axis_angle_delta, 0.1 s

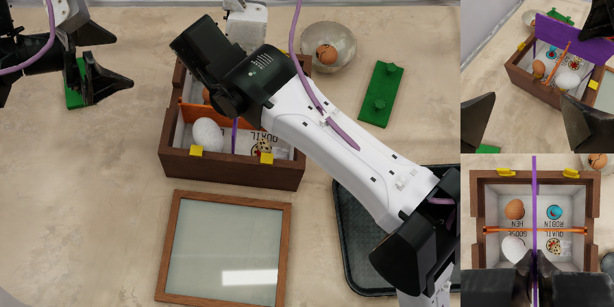R 394 -13 200, 67 -8 -74, -12 -99 0, 5. L 441 186 235, 38 -88 -28, -92 -40 0, 90. Camera 0 2 855, 40 0 -92, -1 -100 0

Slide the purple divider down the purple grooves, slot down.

right position: 0.7 -0.3 0.0; rotation: 0.63 -0.24 -0.74 1.3; gripper: 0.0
left gripper: 9.0
